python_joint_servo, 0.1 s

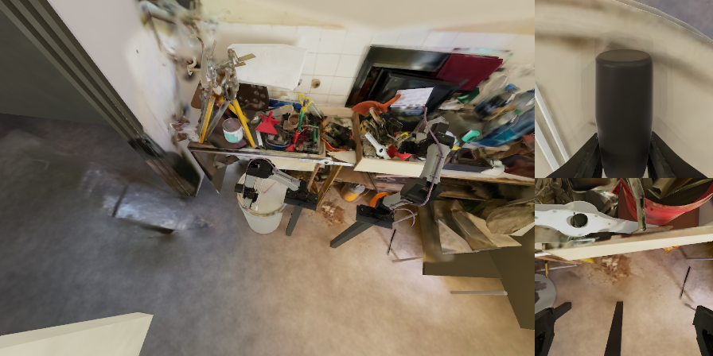R joints -13 75 91 -79 -6 -12, 277 -275 306, 46 0 -89, 0 -100 0, 90. L joints 95 147 67 -9 1 -82, -27 579 -185, 1 3 -100, 6 100 3, 28. Camera -561 309 1149, 49 13 -86, 26 -97 0
right.servo_j([-0.227, 1.313, 1.586, -1.377, -0.106, -0.203])
right.gripper.move(0.090)
left.servo_j([1.652, 2.558, 1.171, -0.153, 0.011, -1.424])
left.gripper.move(0.028)

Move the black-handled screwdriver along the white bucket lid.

left.servo_j([1.690, 2.402, 1.114, -0.252, 0.013, -1.386])
left.gripper.move(0.000)
